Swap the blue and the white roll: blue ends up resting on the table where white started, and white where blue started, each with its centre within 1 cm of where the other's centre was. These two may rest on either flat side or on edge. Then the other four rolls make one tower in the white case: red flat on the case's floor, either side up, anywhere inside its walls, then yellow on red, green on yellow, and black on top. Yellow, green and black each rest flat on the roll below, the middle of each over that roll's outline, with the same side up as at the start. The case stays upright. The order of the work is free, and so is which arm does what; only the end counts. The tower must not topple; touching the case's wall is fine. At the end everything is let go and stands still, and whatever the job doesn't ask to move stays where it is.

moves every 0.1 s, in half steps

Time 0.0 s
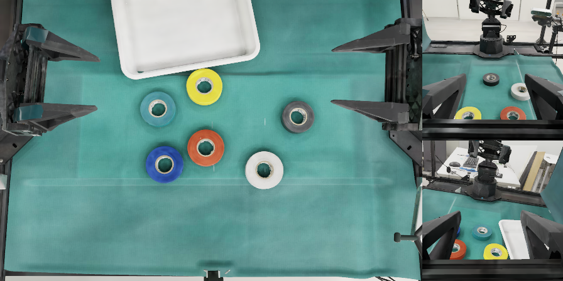C582 R548626291400503501501484599065 L464629290600503499499497400065

R482504498498498489475 L507510500499500510474
R463510495497498478475 L514522500500500522474
R440510492496498469485 L519530500500500533486
R427512491495498463500 L523526502501500538500
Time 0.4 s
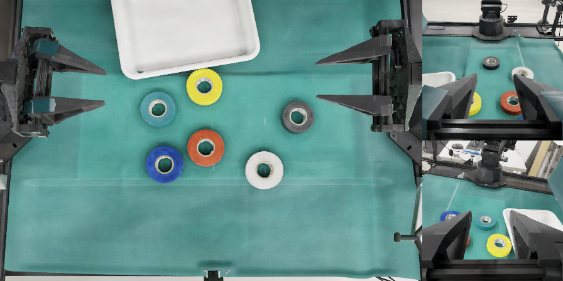C582 R542629290402518500497484599041 L466635290598518499499497400040

R420518488495498460500 L520530501501500542500
R423522488494498458500 L518530502501500542500
R425524487495500460500 L514526503501498542500
R426528486495500460500 L511524505501498542500
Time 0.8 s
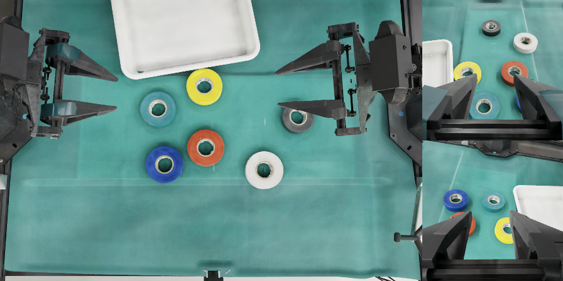C582 R528635288410544499493488599040 L468643290589545499500498400040

R428530485497500459500 L503524505500498543500
R432532485496500462500 L501520504500498543500
R437532484496500462500 L496518505501498542500
R437536481495500463500 L492516505501498542500
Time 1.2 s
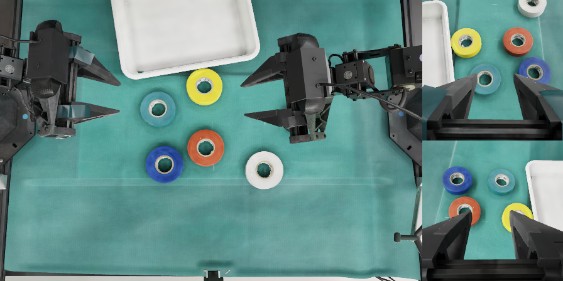C582 R517645286425566498490491599040 L466649290573569499500498400040

R444540480496500464500 L488510508500498540500
R446544480498500463500 L486506507500498540500
R451542480498500463500 L480508506500496540500
R454544480498502463500 L478502507500498540500
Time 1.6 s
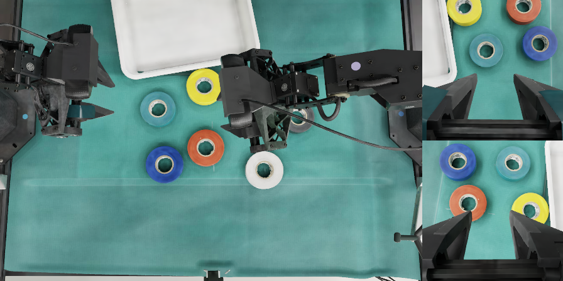C582 R508656284445583498488494599040 L462654291551586500501499400040

R460546479497502466500 L476498506500498540500
R461548480498502468500 L476494506500498540500
R469548478497500473500 L480492506499496532500
R475542483498502479500 L488488503500498522500
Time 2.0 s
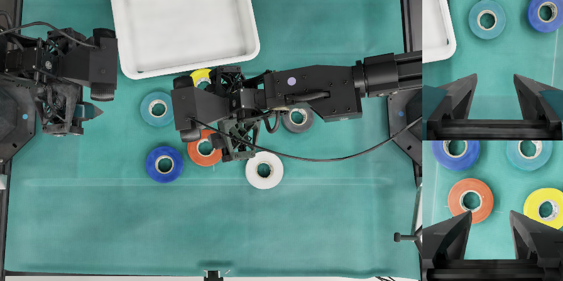C582 R503670281464593498487497599040 L457655291529596500502499400040

R480522484498502489500 L493486504500498512500
R484514487499502491500 L498486504
R486508490499500491500 L502488503
R487508492497500492500 L504486502
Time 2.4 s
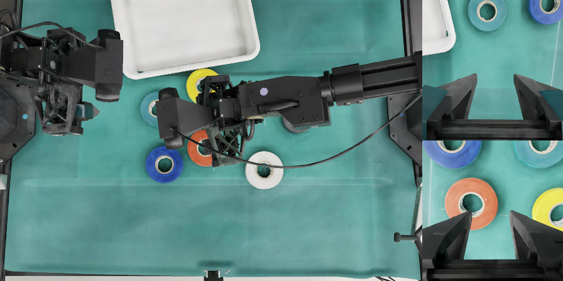C582 R501678280474597498487498599040 L456655291525597500502499400040

R488500493499502496500 L504488502
R489496495499502498500 L507486503
R490484492 L507486503
R490484492 L507486503
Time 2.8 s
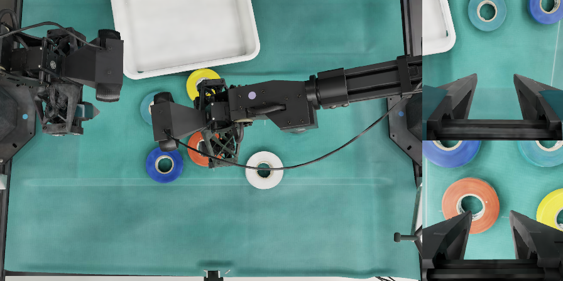C582 R501681280479598498487499599040 L456655291524597500502499400040

R491484494 L504488502
R491486494499500506500 L505486504
R491488494499500506500 L504486502
R494488494 L505486504
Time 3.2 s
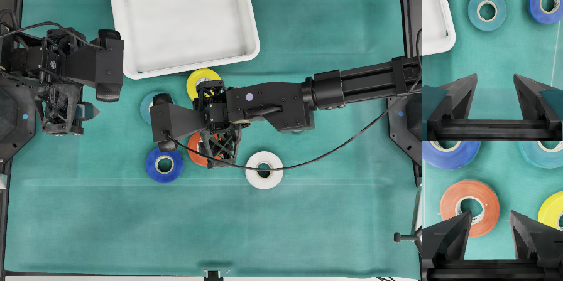C582 R500683280479598498487499599040 L456655291524597500502499400040

R492482496499500506500 L505488504
R495478496499500506500 L504486502
R495478496499500506500 L504486502
R497478495497500507500 L505486504
R496478493499500506500 L504486502
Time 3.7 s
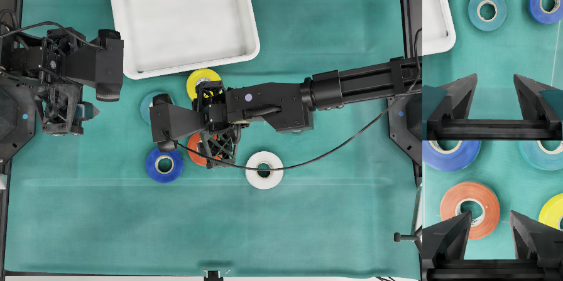C582 R500684279478598498488499599040 L456655291524597500502499400040

R498478497 L506486501
R498478497 L505488504
R499478496 L505486504
R498478497 L505486504
R497476495 L507486503
R497476495499500506500 L505486504
R497476495499500506500 L506486501
R498476497 L506486501
R495474496499500506500 L506486501
R499478498 L505488504
R498476497 L505486504
R497476495 L504486502
R499482496 L504486502
R498478497 L504486502
R498478497 L504486502
R497478495 L505486504
R497474495499500506500 L505486504
R497476495 L504490502
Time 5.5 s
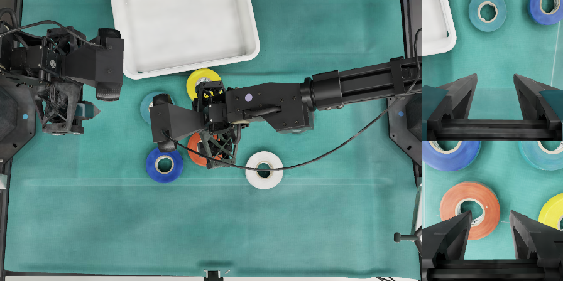C582 R500684279478598498488499599040 L456654291525597500502499400040

R498476497 L503490501
R498478497 L502490503
R498478497 L503490501
R497476495 L501490502
R498478497 L504490502
R499476496 L504490502
R498478497 L504492502
R495474496499502506500 L504490502
R498476497 L504490502
R498478497 L504490502
R499482496 L504492502
R497478495 L504490502
R498478497 L503492501
R496478498 L503492501
R493492497 L503492501
R491504494 L501492502
R491508494 L503492501
R497512495 L501492502
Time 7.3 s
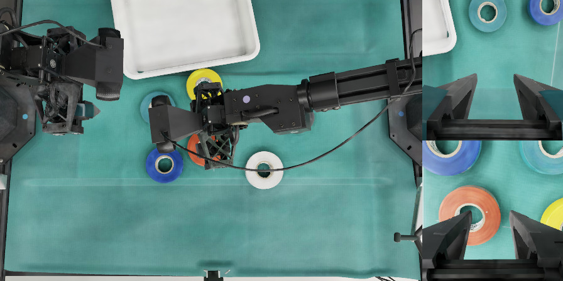C582 R499686279477597498488499599040 L456654291525597500502499400040

R496508498 L501492502
R498510497 L504490502
R501512497 L502492503
R502504496 L501492502
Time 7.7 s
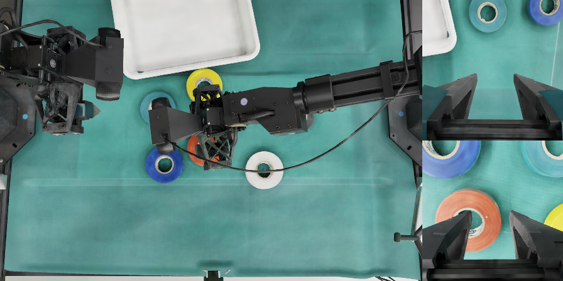C582 R499688279477597498488499599040 L457654291525597500502499400040

R502504496 L502492503
R502504496 L501494502
R501504497 L501494502
R502502496 L501494502
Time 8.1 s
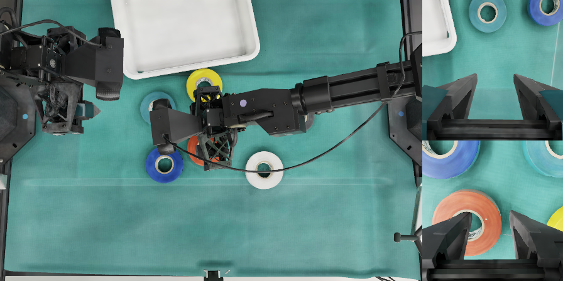C582 R499690279477597498488499599040 L457654291525597500502499400040

R502496496 L501492502
R499492496 L502492503
R501492497 L501492502
R501492494 L501494502
R501492497 L501494502
R501492497 L500494500
R501492497 L502492503
R502492496 L501492502
R501490497 L501492502
R502492496 L501494502
R501490497 L501494502
R499490496 L501494502
R501490497 L501494502
R499488496 L501494502
R501490497 L501492502
R501490497 L501494502
R499492496 L501492502
R501490494 L501494502
R501490494499500503470 L501492502
